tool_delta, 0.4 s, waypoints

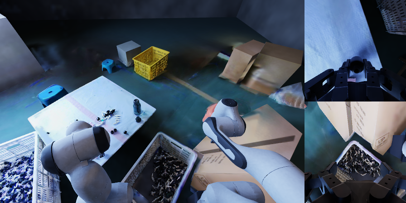R 371 803 422, 3 100 0, 7 0 -100, 85. L -412 1077 411, 1 100 -2, 50 -2 -86, 25. Camera 1114, -1 74 67, 100 1 0

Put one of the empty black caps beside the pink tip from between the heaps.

R500500500500500500501 L498500509502500501476
